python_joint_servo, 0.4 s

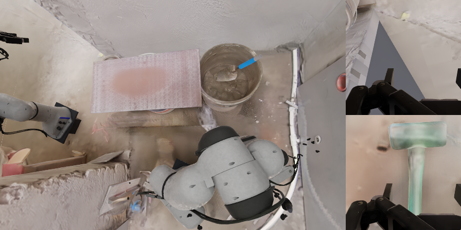R joints -23 30 -23 -149 7 174 -107, 232 -814 53, -16 -11 -98, -82 57 7, 89. L joints 4 -64 8 -162 2 127 7, 349 532 501, 49 -1 -87, 0 100 -1, 88. Camera 225 -518 1149, 7 25 -97, 39 -90 -20
right.servo_j([-0.394, 0.517, -0.406, -2.601, 0.114, 3.041, -1.869])
right.gripper.move(0.089)
left.servo_j([0.063, -1.109, 0.136, -2.819, 0.040, 2.222, 0.123])
left.gripper.move(0.088)

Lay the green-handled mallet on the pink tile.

right.servo_j([-0.414, 0.512, -0.399, -2.598, 0.112, 3.058, -1.893])
left.gripper.move(0.089)
